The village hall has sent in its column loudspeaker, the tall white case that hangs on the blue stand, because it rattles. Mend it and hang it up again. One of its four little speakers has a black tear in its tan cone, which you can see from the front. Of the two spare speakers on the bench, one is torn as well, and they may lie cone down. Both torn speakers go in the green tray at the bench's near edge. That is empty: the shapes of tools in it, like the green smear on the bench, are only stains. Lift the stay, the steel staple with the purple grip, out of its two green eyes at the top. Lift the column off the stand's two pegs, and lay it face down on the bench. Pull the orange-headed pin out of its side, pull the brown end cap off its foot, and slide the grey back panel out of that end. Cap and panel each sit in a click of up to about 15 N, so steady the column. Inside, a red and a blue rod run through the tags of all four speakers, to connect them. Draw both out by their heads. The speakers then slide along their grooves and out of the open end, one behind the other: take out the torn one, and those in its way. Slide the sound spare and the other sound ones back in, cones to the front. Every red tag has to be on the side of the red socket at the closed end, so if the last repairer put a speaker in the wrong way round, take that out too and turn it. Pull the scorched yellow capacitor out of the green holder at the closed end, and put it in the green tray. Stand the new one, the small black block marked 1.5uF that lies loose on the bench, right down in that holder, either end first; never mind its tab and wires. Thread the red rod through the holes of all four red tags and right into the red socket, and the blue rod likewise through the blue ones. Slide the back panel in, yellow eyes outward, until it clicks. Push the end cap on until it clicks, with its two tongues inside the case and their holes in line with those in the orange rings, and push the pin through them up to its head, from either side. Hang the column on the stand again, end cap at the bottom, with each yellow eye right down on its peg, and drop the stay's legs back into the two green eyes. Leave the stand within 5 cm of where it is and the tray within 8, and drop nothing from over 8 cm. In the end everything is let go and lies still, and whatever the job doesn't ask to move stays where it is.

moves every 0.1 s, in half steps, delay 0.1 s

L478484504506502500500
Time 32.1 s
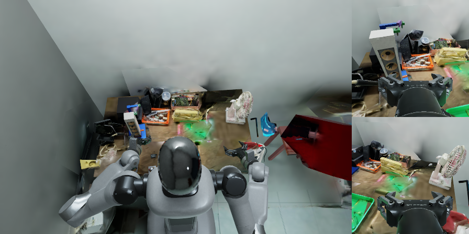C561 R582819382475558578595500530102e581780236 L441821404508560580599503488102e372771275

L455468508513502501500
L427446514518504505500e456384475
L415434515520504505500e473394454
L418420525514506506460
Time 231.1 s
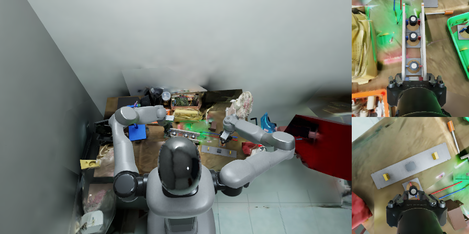C561 R583872405500600500418500558028e629749345 L488873425526596495478501402065e426735382

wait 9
R492484500
R485466504
R462456521502504501490
R447458535505508503490
R446468529
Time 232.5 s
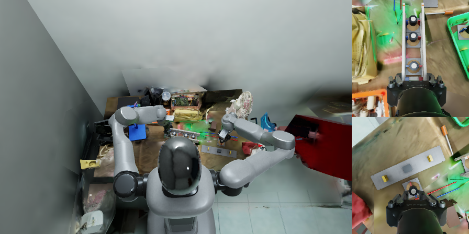C561 R577867406500600500420500560028e628748347 L488873425526596495478501402065e426735382

R442480524502504501490
R436490522502508499490
R427494522502508499490e468530534
R435504514502508499490e468534527
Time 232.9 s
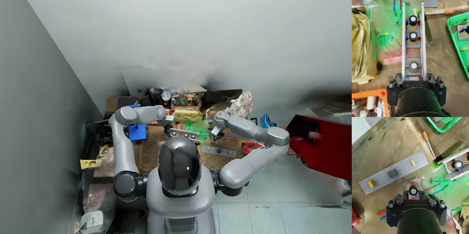C561 R565865410500600501423499563028e623751353 L488873425526596495478501402065e426735382

R443514505502508499490
R454514500
R463510502500504500490
R474506503
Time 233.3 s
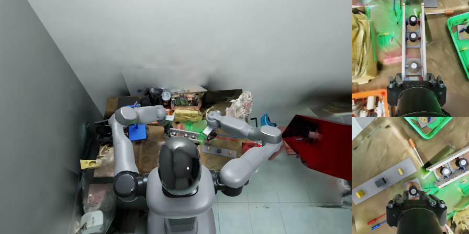C561 R555868410501600502425499566028e618756358 L488873425526596495478501402065e426735382

R480506503
R483504505500502500490
R485504504
R487502504
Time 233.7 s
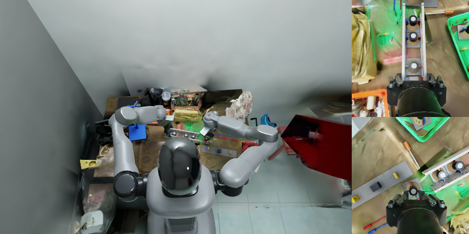C561 R551869410501600502426499567028e616758360 L488873425526596495478501402065e426735382

R488502503502502499490
R490502503
R488502503
R490502503
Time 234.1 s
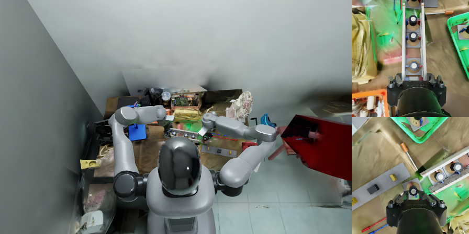C561 R549870410501600502426499567028e614759360 L488873425526596495478501402065e426735382

R497500503
hold
R501498504
R501498504
R501498504
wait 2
R495498504500504500490
R491498505
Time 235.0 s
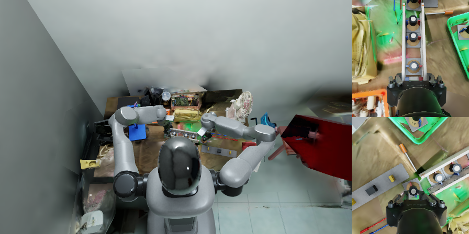C561 R548871411501600503427499568028e614759361 L488873425526596495478501402065e426735382

R487498504
R488498501
R490500501
R494504500
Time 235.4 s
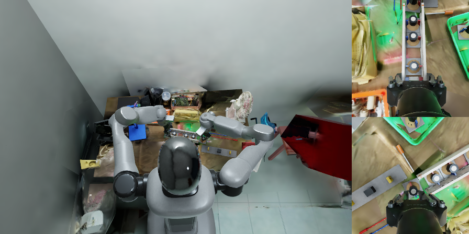C561 R546870411501600502427499569028e612760362 L488873425526596495478501402065e426735382

R496504501
R498506499
R495504497500496500490
R495502497500492500490
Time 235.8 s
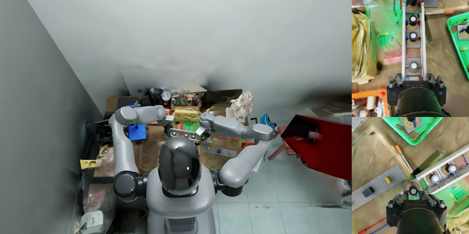C561 R546871412501600503427499568028e612760363 L488873425526596495478501402065e426735382

R494502500500490500490
R494500500498488501490
R493500504500486500490e493488512
R493498506500488500490
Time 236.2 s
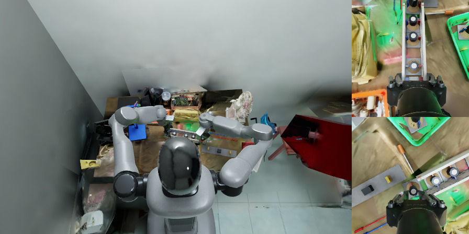C561 R545871412502600502422500562028e611760363 L488873425526596495478501402065e426735382

R489498507498492501490
R485498506499494502490
R489498505
R495498504
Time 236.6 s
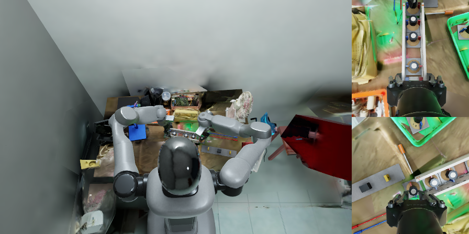C561 R544871412501600501419500559028e609759365 L488873425526596495478501402065e426735382

R497498503
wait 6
R483500505498500501490
R469500509
R463500510
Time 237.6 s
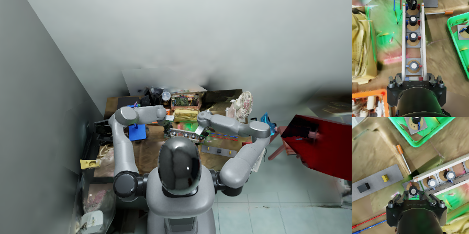C561 R540871413501600501419500558028e607759367 L488873425526596495478501402065e426735382

R469500509
R475500507
R485500504
R487500504
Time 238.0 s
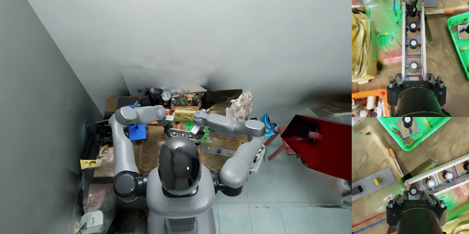C561 R535871415501600500419500558028e603760369 L487873425526596495478501402065e426735382

R488500503
R488500503
R488500503
R488500503
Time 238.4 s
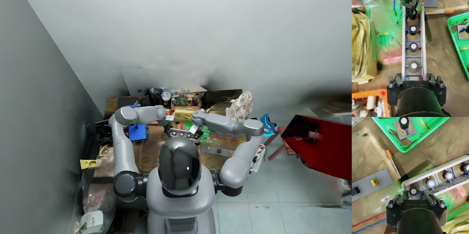C561 R533871415501600500419500558028e601761370 L487873425526596495478501402065e426735382

R488500503
R492500502
R494500502e496490507
R494500502e498490507
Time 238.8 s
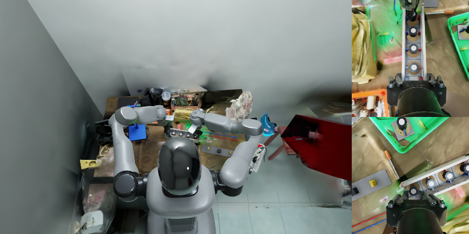C561 R532872415501600500419501559028e600761371 L487873425526596495478501402065e426735382

R496500501
R494500502
R494500502
R496500501
R496500501
R496500501
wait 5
R496500501501500502514
R496500501501500502509
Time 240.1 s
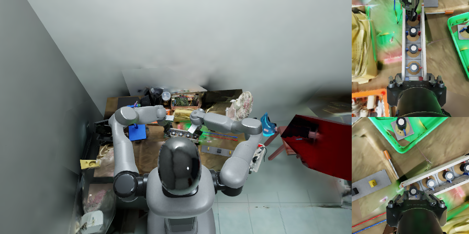C561 R532872416501600500419501559029e600760372 L487873425526597495479501402065e426735382

R498500501500500500507 L503500497
R503500495 L503500497
R503500495 L503500497
R503500497
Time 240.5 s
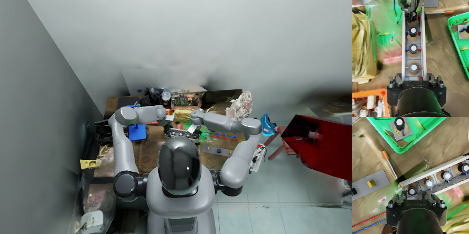C561 R531871416500600501419500559037e600759372 L487873425526597495479501402065e426735382

R506476498
R506452498
R531448500498512507500
R557460497495522512500
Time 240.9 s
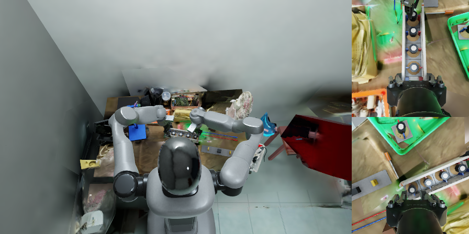C561 R531864415498600500420499560036e603757370 L487873425526597495479501402065e426735382

R554482500498518507500
R549492497498518509500
R558496490495522514500
R567502494494522508500
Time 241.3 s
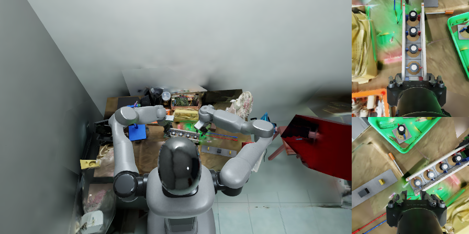C561 R542861415490599498431494572036e613754363 L487873425526597495479501402065e426735382

R562504493494522510486
R566504492494526514486
R569508493494522508490
R565510495494522508500
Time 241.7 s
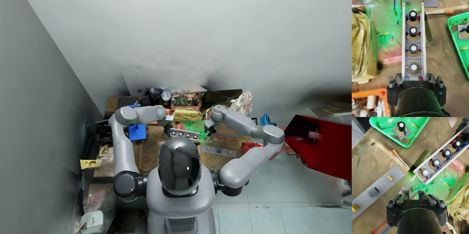C561 R554861414482598497443492582023e622753354 L487873425526597495479501402065e426735382

R564508491494526514500
R569510493496524509500
R567514494496522507500
R564514491493526512500
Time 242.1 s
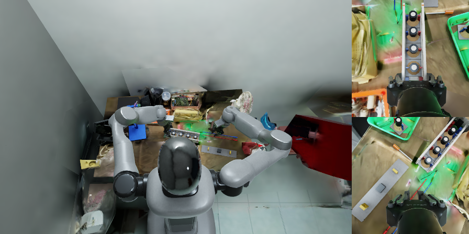C561 R563862414472596497457490589023e628752346 L487873425526597495479501402065e426735382

R566514492494522508500e520508461
R569514493494522510500e518510462
R566514492494526514500
R569518493494524508500
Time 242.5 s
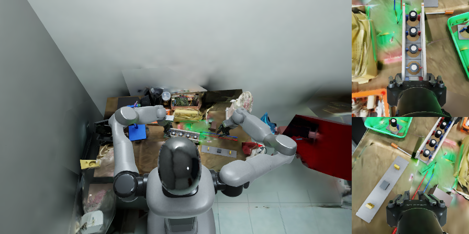C561 R573863413464593499471490595023e631753340 L487873425526597495479501402065e426735382

R566518492494522508500
R566516492493526512500
R570516491494524508500
R570516491494522508500
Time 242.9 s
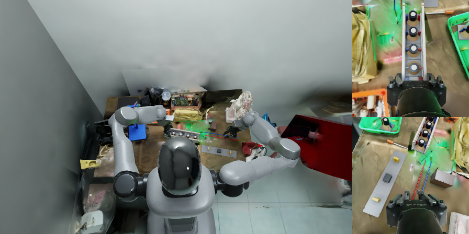C561 R587866412456590502490492599023e633753335 L487873425526597495479501402065e426735382

R566516492493526512500
R570518489494522508500
R561516487493518506500
R549510491494518508500
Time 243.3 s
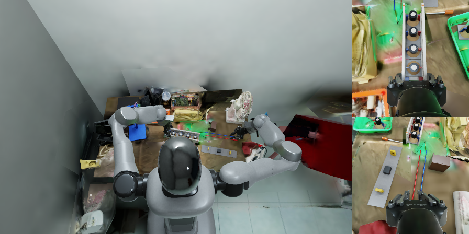C561 R597868412449586506504495600023e634754332 L487873425526597495479501402065e426735382

R549512491495516505500e500516485
R541510491495512504500e501516487
R531508493497510503500
R521506494497508505500
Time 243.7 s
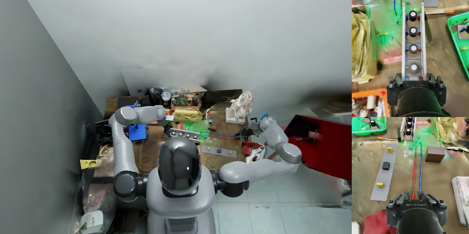C561 R604869411447584509514498599023e634756330 L487873425526597495479501402065e426735382

R519508493497506503500
R519508493498506501500
R515506494499506502500
R517504493497506503500
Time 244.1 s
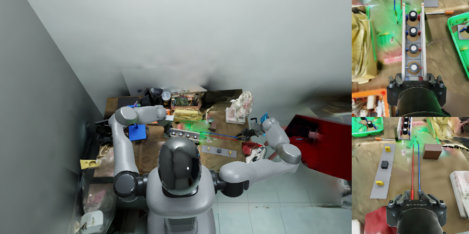C561 R606870411445583511518499598023e634756330 L487873425526597495479501402065e426735382

R521506492496506501500
R513506494
R507504494
R503502495
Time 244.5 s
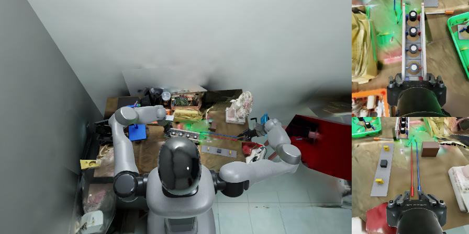C561 R609870411445583512521500598023e634757330 L487873425526597495479501402065e426735382

R501502496
R503502495
R503502495
R501502496
R501502496
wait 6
R494512500
R488522501
R486526502501500502500
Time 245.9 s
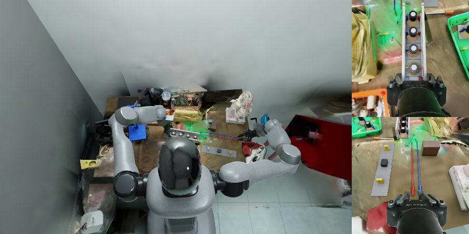C561 R608872410445583511521501598023e634757330 L487873425526597495479501402065e426735382

R492518500
R496514501
R493512504
R488514503
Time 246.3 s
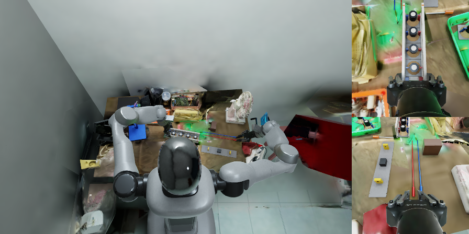C561 R607875410444582512521500598023e632759331 L487873425526597495479501402065e426735382

R492514502
R494514502
R492512502
R494510502
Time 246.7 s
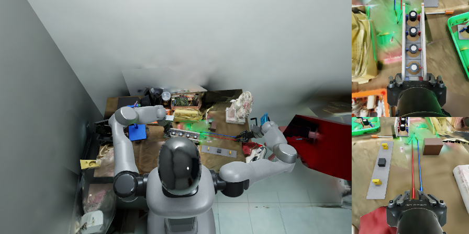C561 R605877411444582512521500598023e632761332 L487873425526597495479501402065e426735382

R496506501
hold
R500502500500500500477
R500502500500500500477
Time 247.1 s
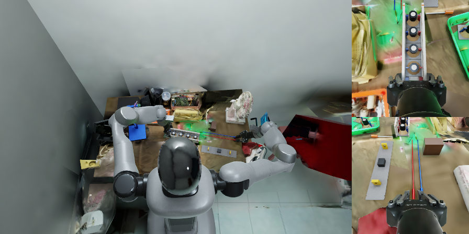C561 R605877411444582512521500598019e631761333 L487873425526597495479501402065e426735382

R500502500500500500486
R498502501500500500492
R500502500500500500492
R500502500500500500492
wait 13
R499484496
R496464493
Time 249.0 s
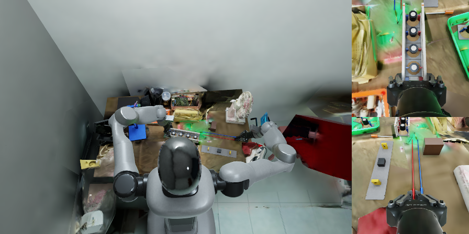C561 R605877410444582511521501598009e632760331 L487873425526597495479501402065e426735382

R491466475
R485476463
R482488449
R481492447501500502492
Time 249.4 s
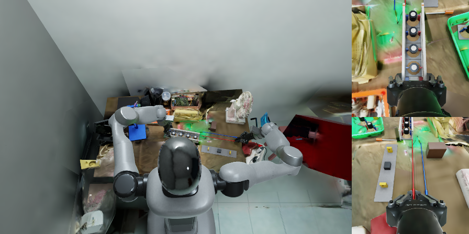C561 R603872404444582512521500598009e636755326 L487873425526597495479501402065e426735382

R488496466
R486496471
R483494476
R482496472
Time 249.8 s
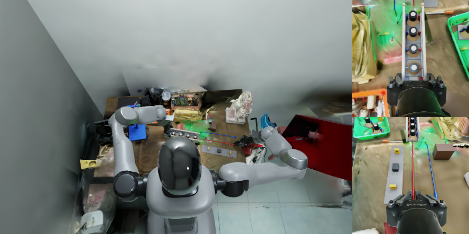C561 R600872398444582512521500598009e638752321 L487873425526597495479501402065e426735382

R488496480499500502492
R490496492
R490498501
R486498502
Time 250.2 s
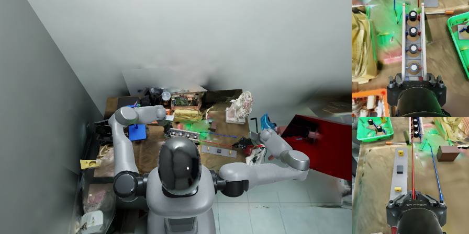C561 R597872396443581512521501598009e639751320 L487873425526597495479501402065e426735382

R484498502
R484498502
R487498504
R487498504
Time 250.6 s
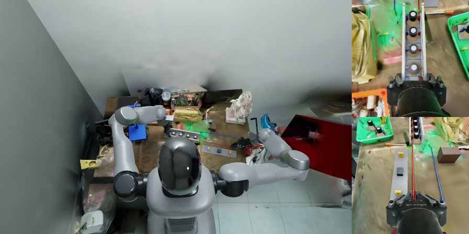C561 R595872396443581512522501598009e638751320 L487873425526597495479501402065e426735382

R492496502
R497496503
R499496502
R501496502
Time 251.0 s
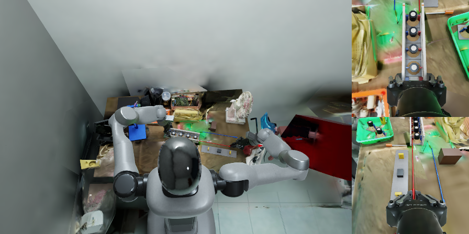C561 R594872396443581512521501598009e638751320 L487873425526597495479501402065e426735382

R501496504
R501498504
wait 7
R492500502
R487500504
R481498505
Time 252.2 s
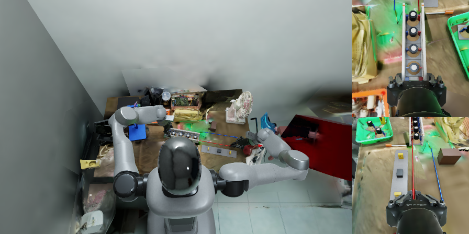C561 R593872396443581512522501598009e638751320 L487873425526597495479501402065e426735382

R479498506
R487500504
R486500502
R487500504
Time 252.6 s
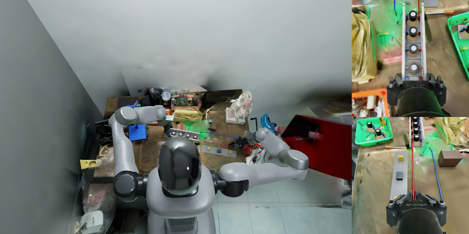C561 R591872397443581512521501598009e638751321 L487873425526597495479501402065e426735382

R484500502
R485500504
R485500504
R485498504
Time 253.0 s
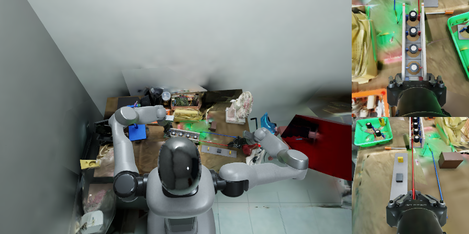C561 R588872398443581512521501598009e638752321 L487873425526597495479501402065e426735382

R490498503
R494500502
hold
hold
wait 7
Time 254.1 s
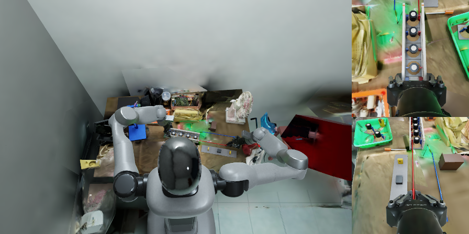C561 R587872398443581512521501598009e638752322 L487873425526597495479501402065e426735382

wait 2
R480500503
R459500509
R441498512
R440496515
R442496514
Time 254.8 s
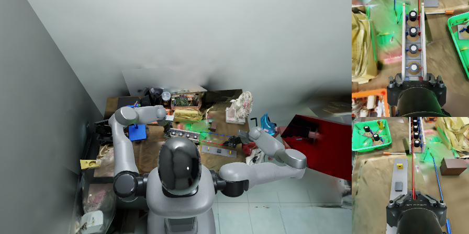C561 R578872400443582512522501598008e637754323 L487873425526597495479501402065e426735382

R442496514
R441498512
R439498513
R440498515
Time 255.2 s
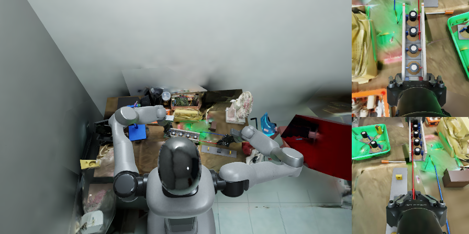C561 R567872402443582512522501598008e635757326 L487873425526597495479501402065e426735382

R440496515e488528510
R442496514e488530508
R441498510
R441498512
